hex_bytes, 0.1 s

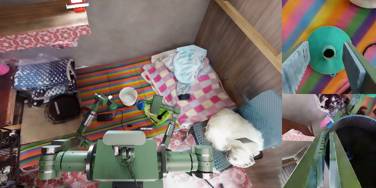R 43 1139 615, -96 0 28, -18 75 -63, 5. L -238 1289 673, 23 93 30, 80 -1 -61, 40. Camera 1359, 2 86 51, 100 -2 0

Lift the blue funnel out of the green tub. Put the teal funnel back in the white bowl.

800800800800800800FFF7FF7FC7FE800800800FFF
